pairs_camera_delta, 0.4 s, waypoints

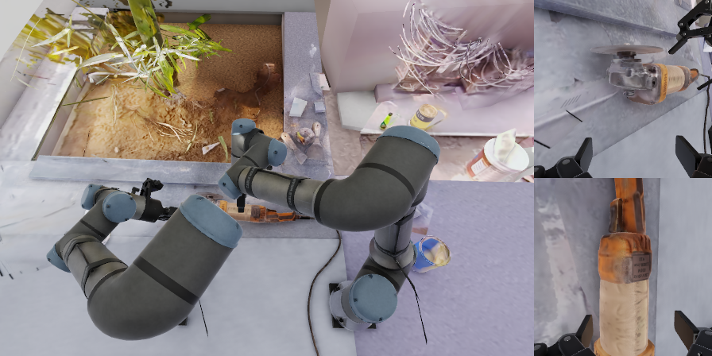R -93 98 1032, -7 84 54, 2 54 -84, 88. L -281 143 985, 68 30 67, 72 -16 -67, 88. Camera 1026, 2 -49 -87

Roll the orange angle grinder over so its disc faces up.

R: position x=-2 y=-4 z=+4 rotation rx=-6.9 ry=-0.5 rz=-0.7 grip=-1 | L: position x=+0 y=+0 z=+0
